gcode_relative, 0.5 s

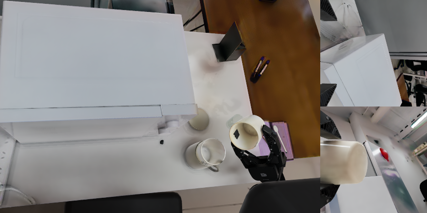R 299 -205 225, 74 57 37, 0 54 -84, 77. L 265 450 343, 77 -29 -57, -34 -94 1, 108. Camera 123 218 849, 32 -25 -91, 1 -96 27

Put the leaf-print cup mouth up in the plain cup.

T1 G91 G1 X-1.7 Y0.1 Z2.0 A2.0 B1.3 C0.2 S65.6
